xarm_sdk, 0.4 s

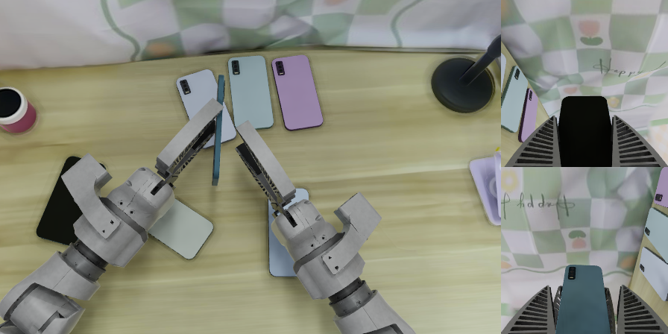R 498 -1 151, 84 54 9, 9 1 -100, 91. L 531 49 158, 77 -64 2, -10 -9 99, 71. Camera 255 13 773, 31 -3 -95, -2 -100 3
right.set_servo_cartesian([498.4, -1.3, 150.7, -85.1, -2.3, -57.4])
right.set_gripper_position(643)
left.set_servo_cartesian([531.0, 48.8, 158.1, 88.9, -7.4, 50.4])
left.set_gripper_position(506)

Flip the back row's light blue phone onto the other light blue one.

right.set_servo_cartesian([484.6, -0.2, 145.4, -88.6, -17.1, -48.9])
right.set_gripper_position(651)
left.set_servo_cartesian([522.3, 95.2, 147.2, 97.4, -22.6, 47.2])
left.set_gripper_position(375)
